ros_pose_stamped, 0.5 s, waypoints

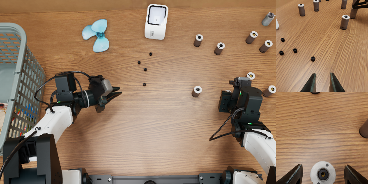R 314 -287 67, 73 -8 -68, -11 -99 -1, 47. L 312 124 125, 34 -87 -37, -93 -37 2, 13. Camera 33 29 902, 33 3 -94, -1 -100 -4
right_pose: {position: {x: 0.3143, y: -0.2867, z: 0.0666}, orientation: {x: 0.916, y: -0.053, z: 0.397, w: 0.020}}
right_gripper: {position: 0.0470}
left_pose: {position: {x: 0.3119, y: 0.1244, z: 0.1250}, orientation: {x: 0.688, y: -0.459, z: 0.461, w: 0.322}}
left_gripper: {position: 0.0132}

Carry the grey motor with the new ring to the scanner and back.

right_pose: {position: {x: 0.3122, y: -0.2862, z: 0.0521}, orientation: {x: 0.914, y: -0.052, z: 0.401, w: 0.021}}
right_gripper: {position: 0.0477}
left_pose: {position: {x: 0.3118, y: 0.1244, z: 0.1249}, orientation: {x: 0.688, y: -0.459, z: 0.461, w: 0.322}}
left_gripper: {position: 0.0127}
